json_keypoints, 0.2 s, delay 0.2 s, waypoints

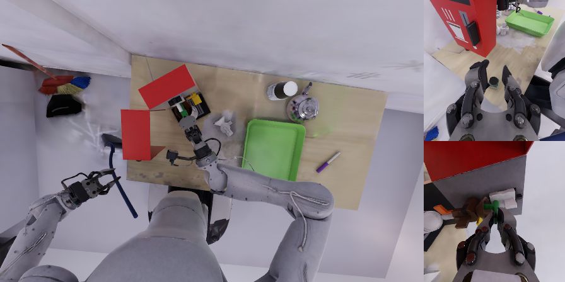R 384 19 254, 84 55 0, 12 -18 98, 6. L 138 271 221, 53 -79 -30, -83 -56 0, 24. Camera 435 -65 912, -18 -3 -98, 11 -99 1
{"right": {"points": [283.9, -47.0, 254.6, 382.8, 20.9, 241.6, 385.9, 16.3, 266.9]}, "left": {"points": [74.8, 366.3, 257.5, 119.9, 259.0, 221.0, 156.6, 283.4, 221.0]}}

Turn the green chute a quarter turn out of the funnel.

{"right": {"points": [284.7, -49.5, 256.4, 381.9, 21.1, 247.9, 388.5, 11.0, 263.9]}, "left": {"points": [75.3, 366.2, 257.0, 120.6, 259.0, 220.5, 156.8, 283.2, 220.5]}}
